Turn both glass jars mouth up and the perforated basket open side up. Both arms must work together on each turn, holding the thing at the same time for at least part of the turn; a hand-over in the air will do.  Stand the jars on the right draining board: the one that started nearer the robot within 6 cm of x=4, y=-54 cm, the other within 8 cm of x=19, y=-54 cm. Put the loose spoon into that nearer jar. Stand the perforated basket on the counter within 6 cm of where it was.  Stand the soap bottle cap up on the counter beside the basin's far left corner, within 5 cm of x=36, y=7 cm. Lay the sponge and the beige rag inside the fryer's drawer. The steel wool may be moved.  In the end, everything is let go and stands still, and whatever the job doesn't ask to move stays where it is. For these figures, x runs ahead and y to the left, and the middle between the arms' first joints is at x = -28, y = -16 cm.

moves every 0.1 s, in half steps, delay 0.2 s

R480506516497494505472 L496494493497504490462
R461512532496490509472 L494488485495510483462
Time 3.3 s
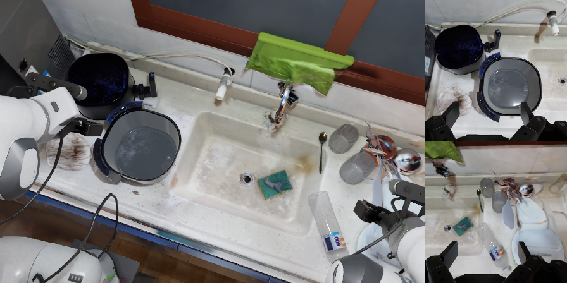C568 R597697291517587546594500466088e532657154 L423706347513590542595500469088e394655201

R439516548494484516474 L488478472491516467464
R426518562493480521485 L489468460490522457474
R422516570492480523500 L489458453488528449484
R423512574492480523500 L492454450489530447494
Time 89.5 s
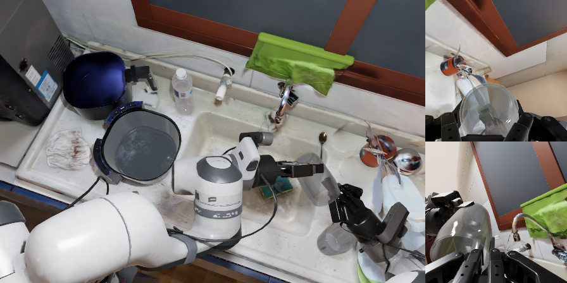C568 R576721313436474572565532569009e581634230 L568712321595527516532412464070e431631253

hold
L499500498500502500519
L499500498500502500519
L499500498500502500519
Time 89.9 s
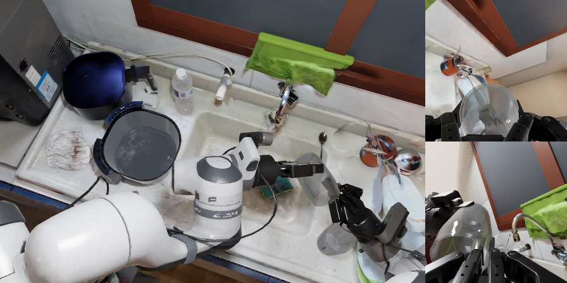C568 R576721313436474572565531569009e581634230 L568712321595527516532412464070e431631253

L498502499500502500512
R510498499 L472500495
R515496500 L447494490
R518504505495498491493 L421488487
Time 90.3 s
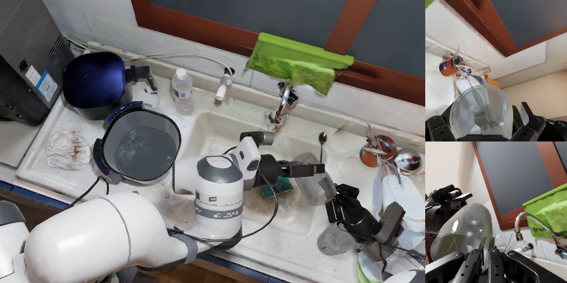C568 R574721313435474571564531570008e581634231 L568711321595527516531412463088e431631252

R524510510491496482493 L405484481501502502500
R530520517483492469493 L401500480502508506500
R530522519476486459493 L403520481500514508500
R531522520471482454493 L420548487499520513500
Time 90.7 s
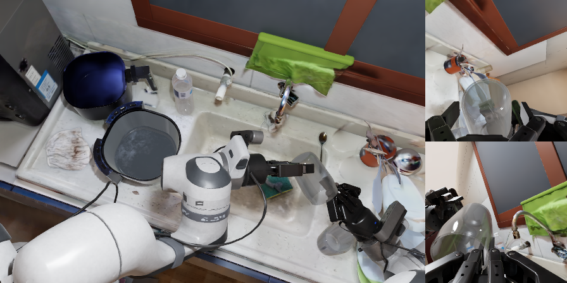C568 R576723314434478572566530569008e580634230 L561711320595529515532413463088e428631246

R530520525468480451493 L436572493498524515500
R530520525466480451493 L456586498496528516500
R528524525466482451493 L469592502494530516500
R528526525466482451493 L481596507494530514500
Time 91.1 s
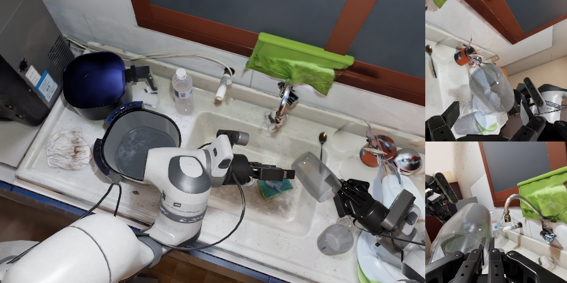C568 R580728318428502569567523570008e575632227 L551718318593536506535417458088e426632241

R530530525466484453493 L488598508496530514500
R534530524466484453493 L498596507496532514500
R536532523468486453493 L502594508496532514500
R538532523468486451493 L503594512497530513500
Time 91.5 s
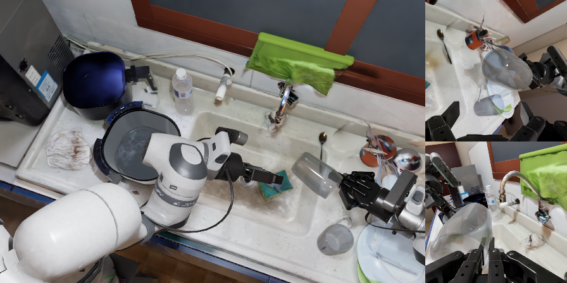C568 R584732321426530560566517573008e570630225 L546732319588546493538420453088e428630255

R539532522468488451493 L506594513497530513500
R541532520468488451493 L506598513498530515500
R541530520468490451493 L508600512500528516500
R542530517468490453493 L508602514501526518500
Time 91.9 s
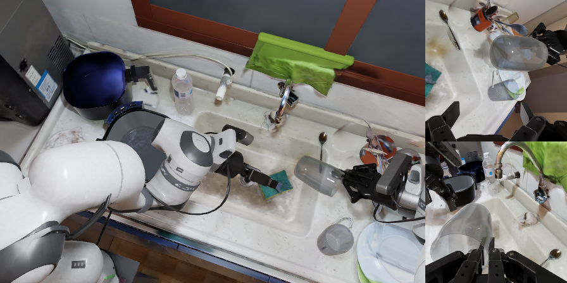C568 R588738324432556549564512576008e567629224 L544746320581555479538425446088e427631277

R544532517470492452493 L510604512500526523500
R546532516469492450493 L511604509503526526500
R547534514469492450493 L513604509506524529500
R547536514469492450493 L515604510511524532500
